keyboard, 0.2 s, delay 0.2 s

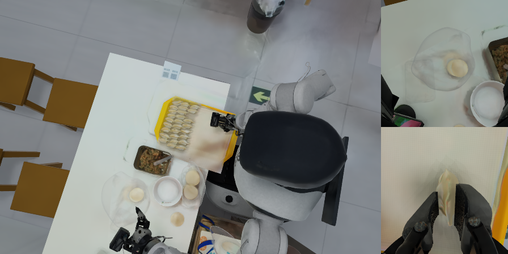R 170 1333 233, -50 86 10, 20 0 98, 17. L -233 1014 -207, -71 56 43, 51 -1 86, 120. Camera 1365, 1 99 16, 100 -1 0

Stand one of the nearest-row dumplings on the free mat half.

R> a1 r1 w1 z10
